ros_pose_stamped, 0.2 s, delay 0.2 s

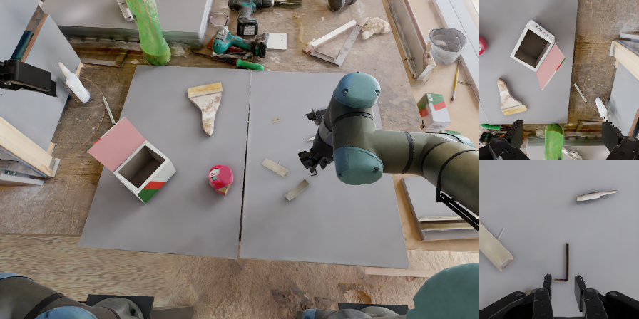R 419 -195 64, 0 0 -100, 27 -96 0, 29. L 374 363 422, 46 2 -89, 2 100 3, 88. Camera 75 1 765, 46 3 -89, 3 -100 -2
right_pose: {position: {x: 0.4193, y: -0.1949, z: 0.0645}, orientation: {x: 0.990, y: 0.138, z: 0.000, w: 0.000}}
right_gripper: {position: 0.0287}
left_pose: {position: {x: 0.3745, y: 0.3633, z: 0.4220}, orientation: {x: 0.010, y: 0.971, z: 0.010, w: 0.239}}
left_gripper: {position: 0.0876}

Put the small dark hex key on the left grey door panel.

right_pose: {position: {x: 0.4189, y: -0.1950, z: 0.0499}, orientation: {x: 0.990, y: 0.141, z: -0.001, w: 0.000}}
right_gripper: {position: 0.0282}
